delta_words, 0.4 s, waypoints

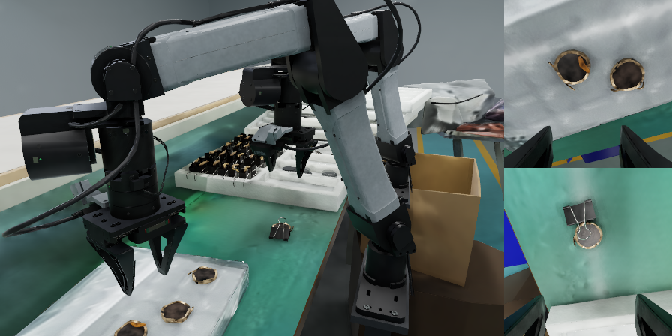R 70 268 791, -2 100 0, -86 -1 51, 65. L -137 280 421, 1 100 0, 65 -1 76, 50. Camera 411, 0 32 95, 100 1 0

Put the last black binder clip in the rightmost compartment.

R left 11 down 25 near 31 tipaway 1 ccw 6 tipright 2 open 6 L close 1
